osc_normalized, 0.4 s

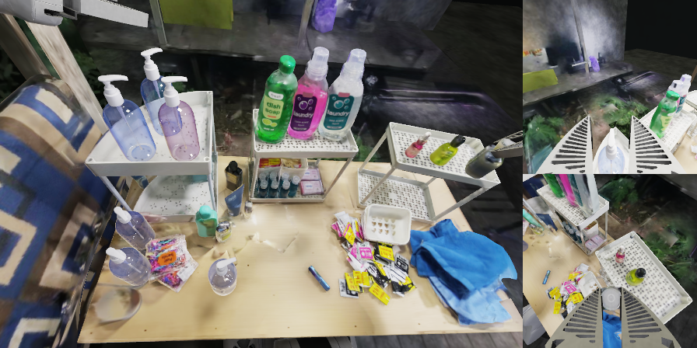R 533 -378 408, 32 29 -90, 66 -75 0, 30. L 719 397 563, 69 -56 -46, -63 -77 0, 65. Camera 248 234 753, 56 -14 -82, -11 -99 10

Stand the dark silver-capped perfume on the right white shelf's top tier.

[0.155, -0.313, -0.008, 0.009, -0.001, -0.186, 1.00, 0.000, 0.000, 0.000, 0.000, 0.000, 0.000, -0.10]
